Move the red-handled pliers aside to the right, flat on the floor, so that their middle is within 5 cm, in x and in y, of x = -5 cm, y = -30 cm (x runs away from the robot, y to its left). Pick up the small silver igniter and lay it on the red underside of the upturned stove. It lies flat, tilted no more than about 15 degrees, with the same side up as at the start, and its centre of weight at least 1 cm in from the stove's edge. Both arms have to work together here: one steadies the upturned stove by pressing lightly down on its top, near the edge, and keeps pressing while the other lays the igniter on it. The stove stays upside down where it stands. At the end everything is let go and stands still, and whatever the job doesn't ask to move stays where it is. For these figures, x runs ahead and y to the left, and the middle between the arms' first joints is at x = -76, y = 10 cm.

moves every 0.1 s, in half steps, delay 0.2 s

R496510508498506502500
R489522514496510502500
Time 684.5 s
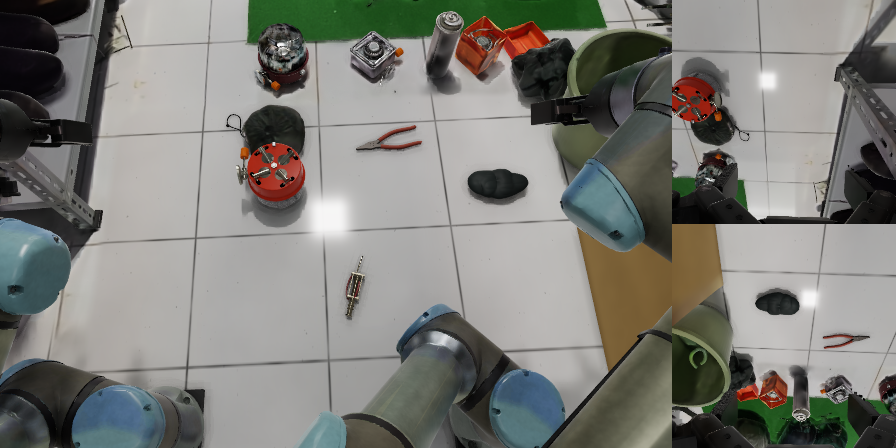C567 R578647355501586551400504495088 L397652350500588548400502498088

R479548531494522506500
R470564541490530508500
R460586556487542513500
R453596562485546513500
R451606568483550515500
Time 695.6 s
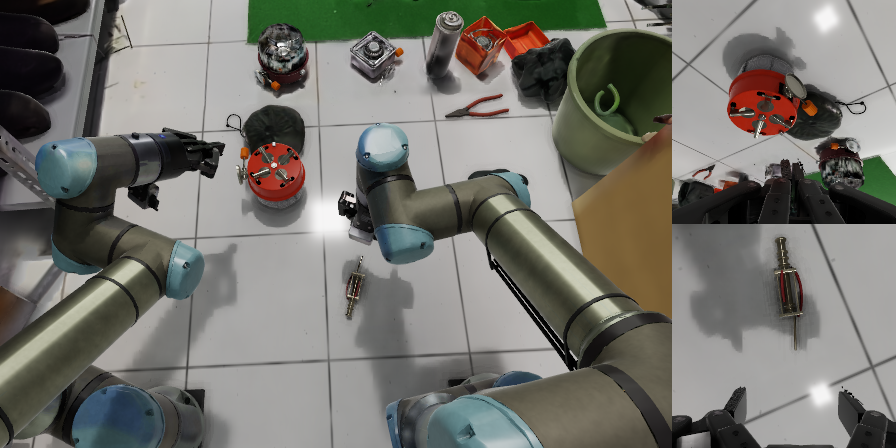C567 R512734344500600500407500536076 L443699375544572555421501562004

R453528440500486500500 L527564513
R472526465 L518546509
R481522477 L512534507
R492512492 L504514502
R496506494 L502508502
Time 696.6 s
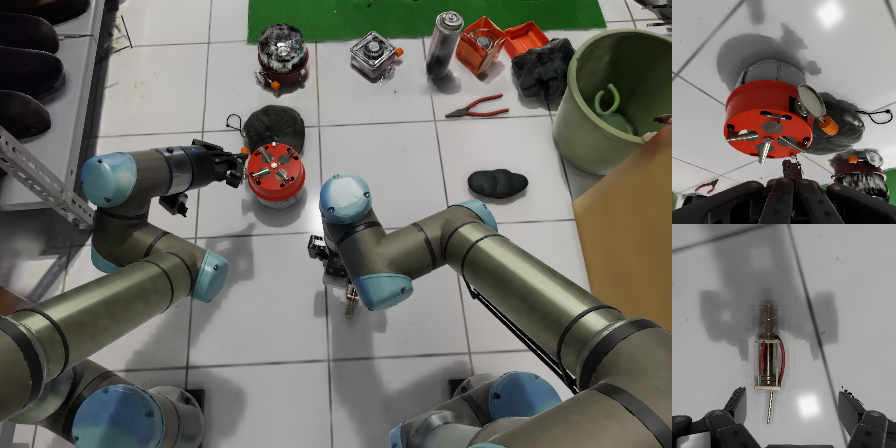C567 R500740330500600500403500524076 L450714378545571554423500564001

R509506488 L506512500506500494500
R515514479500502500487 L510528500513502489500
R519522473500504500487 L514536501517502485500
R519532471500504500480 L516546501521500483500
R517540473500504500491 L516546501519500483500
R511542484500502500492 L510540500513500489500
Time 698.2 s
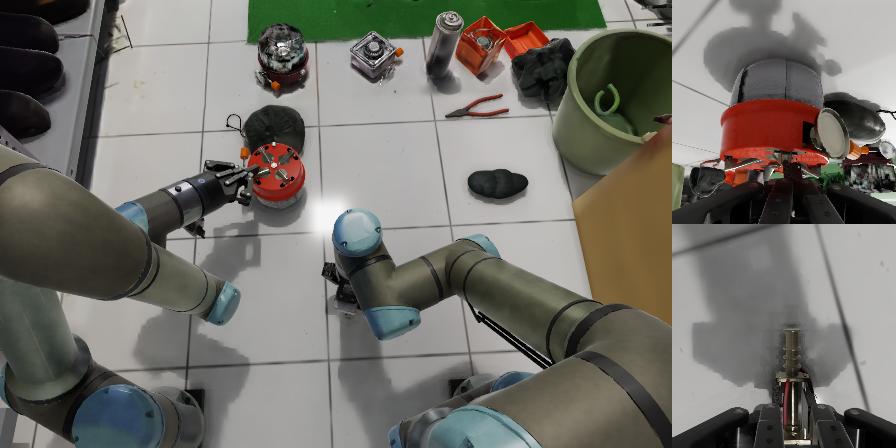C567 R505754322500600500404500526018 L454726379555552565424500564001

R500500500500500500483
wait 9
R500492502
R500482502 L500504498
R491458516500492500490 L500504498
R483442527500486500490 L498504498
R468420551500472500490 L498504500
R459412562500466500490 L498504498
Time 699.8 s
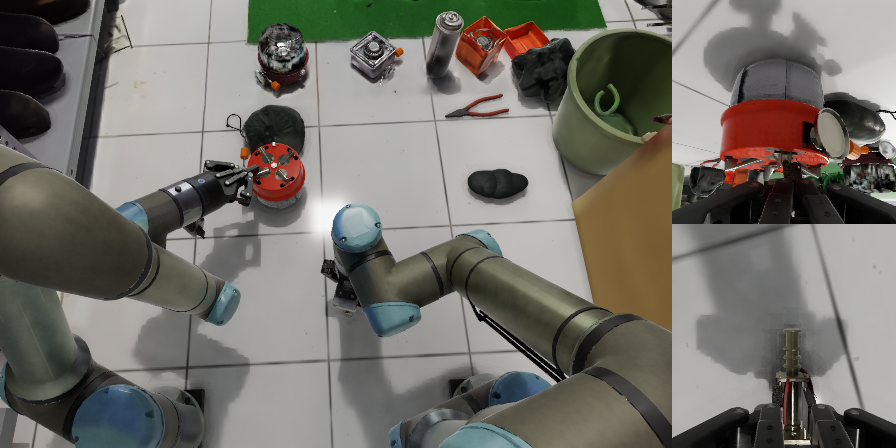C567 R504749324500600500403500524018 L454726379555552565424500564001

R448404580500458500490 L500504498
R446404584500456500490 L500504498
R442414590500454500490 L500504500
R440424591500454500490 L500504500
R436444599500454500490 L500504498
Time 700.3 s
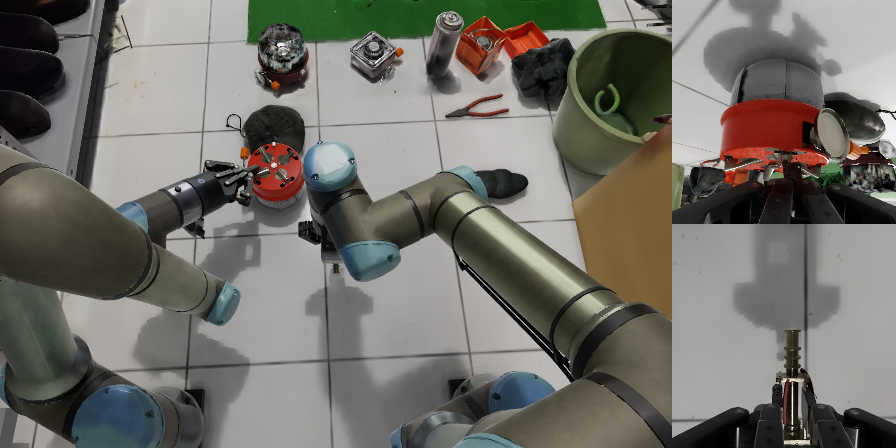C567 R493729340500600500400500494018 L454726379555552565424500564001

R431458605500454500490 L498504498
R429478611500454500490 L498504498
R425488613500456500490 L498504498
R431500607498462500490 L500504498
R434508599498468500490 L500504498
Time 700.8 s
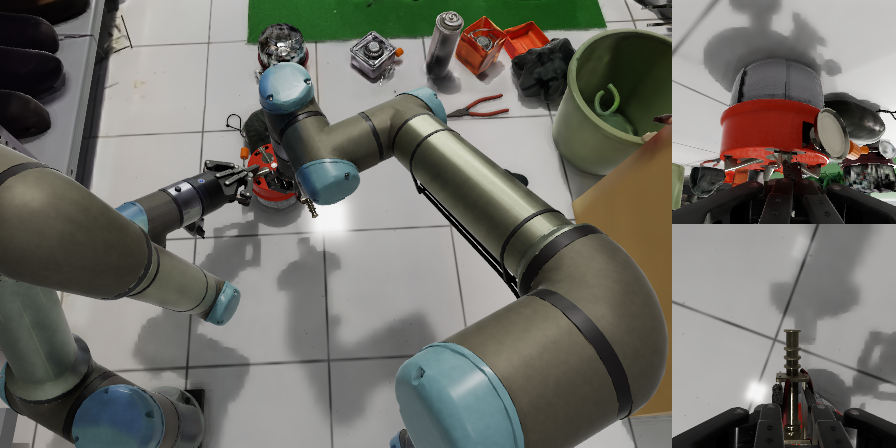C567 R478718364500600501409500459018 L454726379555552565424500564001

R449516578500478500490 L500504498
R457522562500486500490 L500504498
R476520537 L500504498
R483516525 L500504498
R494508508 L500504498
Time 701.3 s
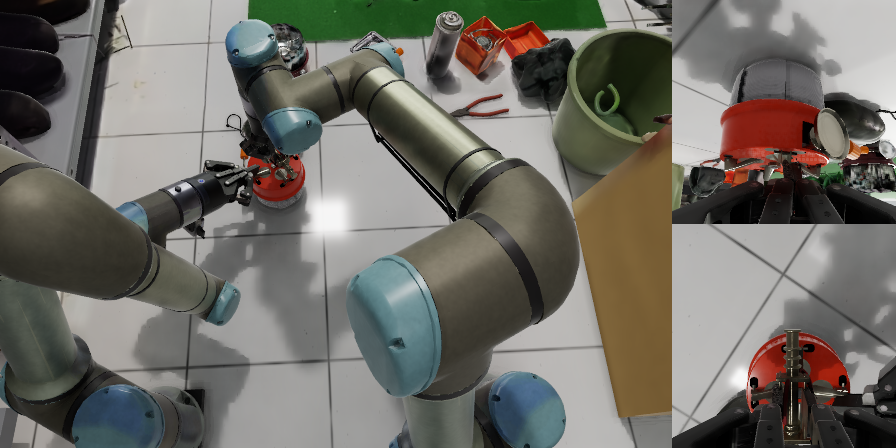C567 R466720384500600500419500442018 L454726379555552565424500564001

R496504506 L500504498
L500504498
L500504498
L500504498
L500504498
L500504498
L498504498
L498504498
L500504498
L500504498
L500504498
L500504498
R500502500 L500504498
R500506500 L500504498
R500512500 L500504498
R500518498 L500504498
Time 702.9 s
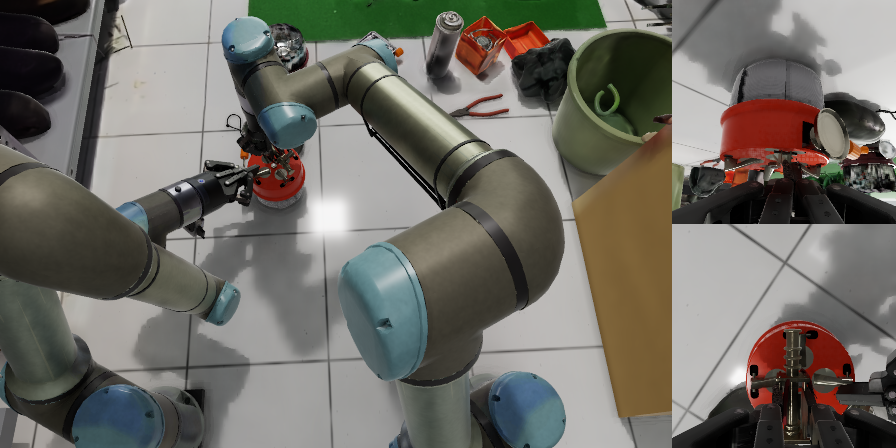C567 R464722386500600500419500441018 L454726379555552565424500564001

R500522498 L500504498
R500522498 L500504498
R500518498 L500504498
R500514498 L500504498
R500508498 L500504498
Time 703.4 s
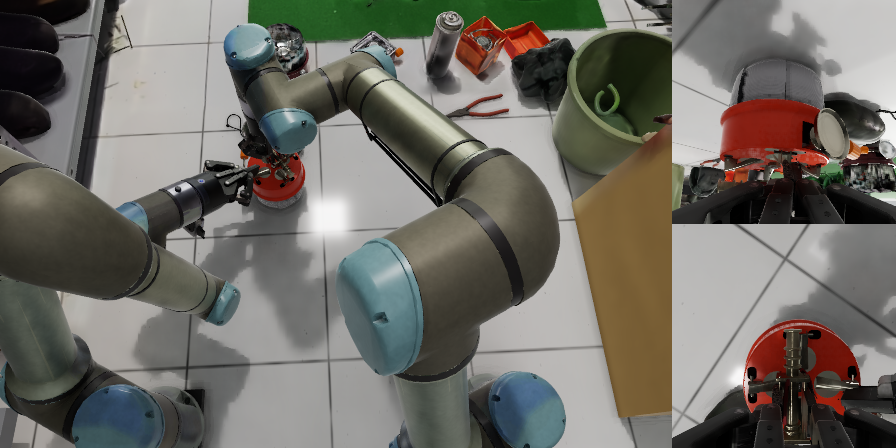C567 R464726386500600500419500441018 L454726379555552565424500564001

R500506498 L500504498
R500502498500500500520 L500504498
R500502498500500500520 L500504498
R500502498500500500520 L500504498
R500502498500500500513 L500504498
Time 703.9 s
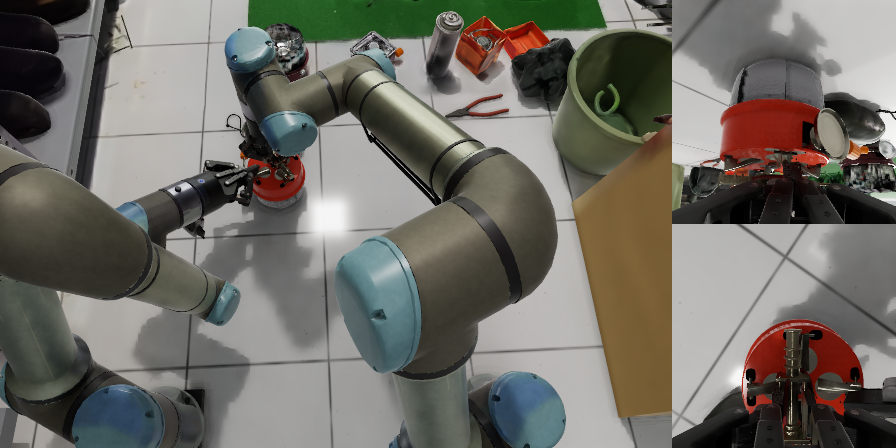C567 R464727386500600500419500441021 L454726379555552565424500564001

L500504498
L500504498
L500504498
L500504498
L500504498
L500504498
L500504498
L500504498
L500504498
L500504498
L500504498
R500490500 L500504498
R500482500 L500504498
R504460500 L500504498
R506444500 L500504498
R522422501500500500508 L498500498
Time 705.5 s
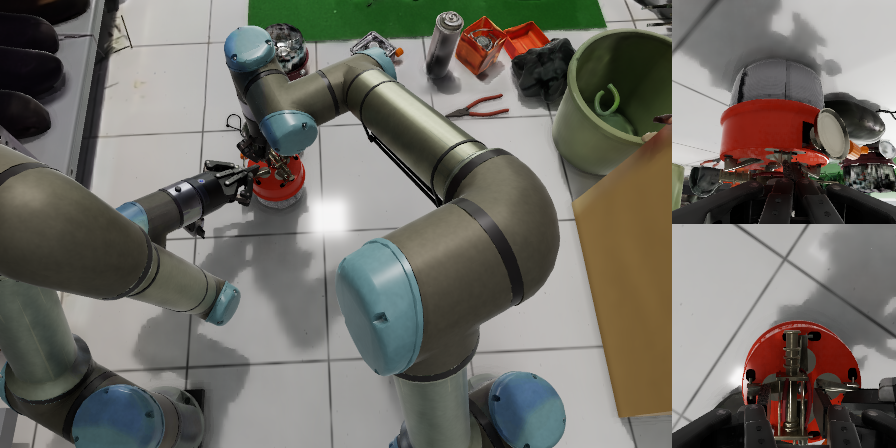C567 R464725386500600500419500441038 L454726379555552565424500564001

R536412504500500500508 L498498498
R566410501500500500521 L494486494498500502514
R586416498500500500514 L492474492
R611434491500500500527 L485454483500500500521
R619448487500500500516 L481448477500500500510
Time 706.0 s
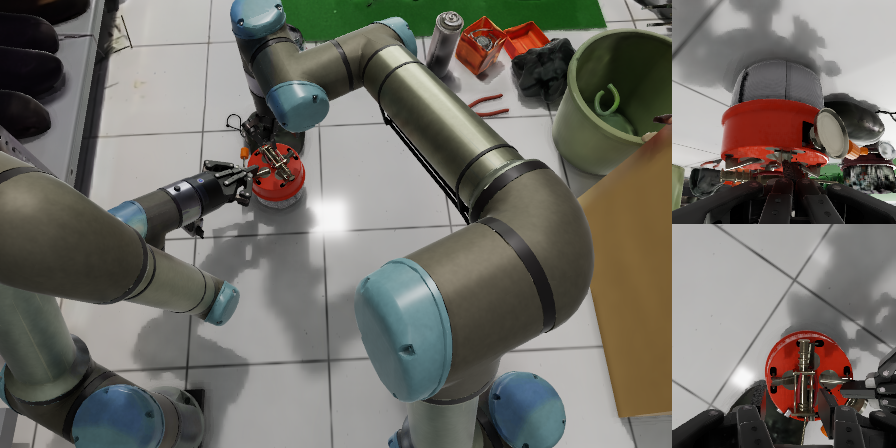C567 R472707385500600500419500441051 L453725378555553565424500564007

R617464485500500500525 L471438467502500500539
R605470487500500500514 L468436461500500500533
R575482489500500500515 L468440461500500500540
R552488494500500500505 L472446465500502500540
R526496497 L479462477502502500540
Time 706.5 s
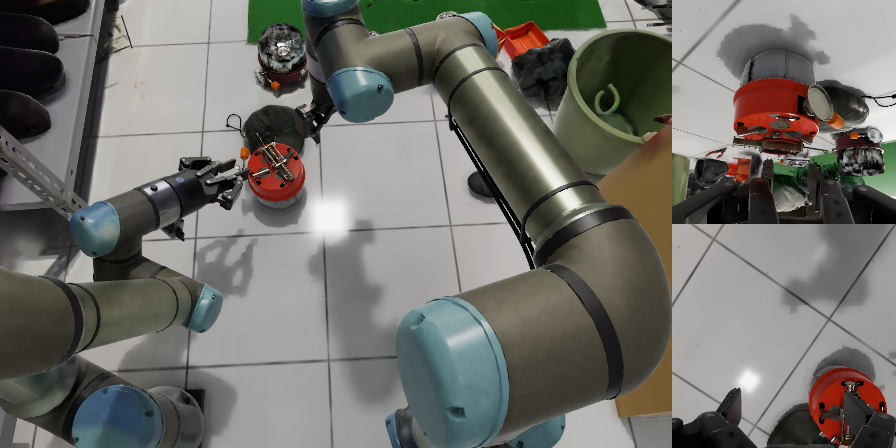C567 R497697382500600500419500441083 L448712372554553565423500564038

R512498499 L485472483500500498532
L494490492500500500520
L498496496500500500508
hold
hold
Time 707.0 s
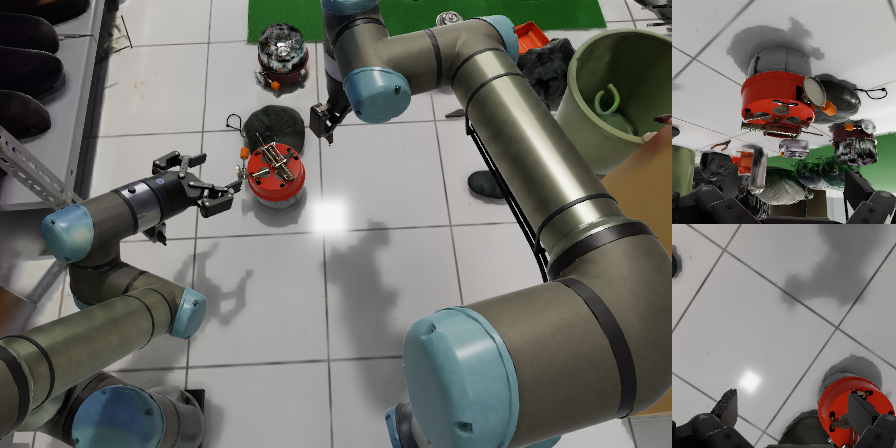C567 R502696382500600500419500441088 L444705367555553565424500565088

hold
hold
hold
hold
hold
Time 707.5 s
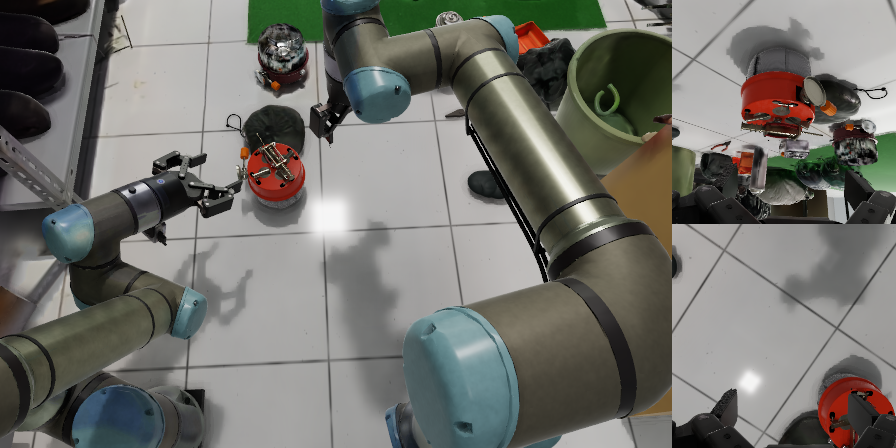C567 R502696382500600500419500441088 L444705367555553565424500565088

hold
hold
hold
hold
hold
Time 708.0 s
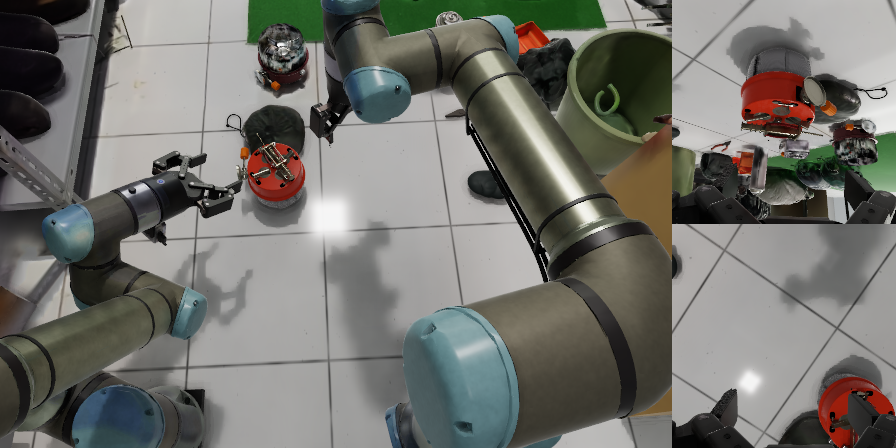C567 R502696382500600500419500441088 L444705367555553565424500565088

hold
hold
hold
hold
hold
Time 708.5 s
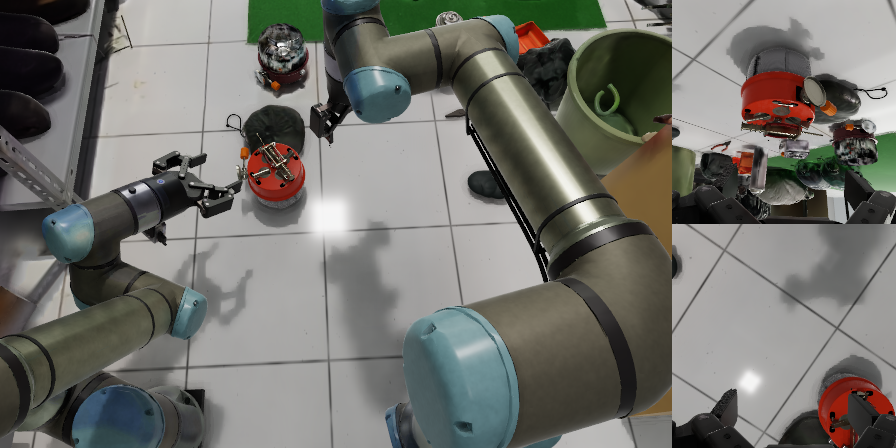C567 R502696382500600500419500441088 L444705367555553565424500565088

done
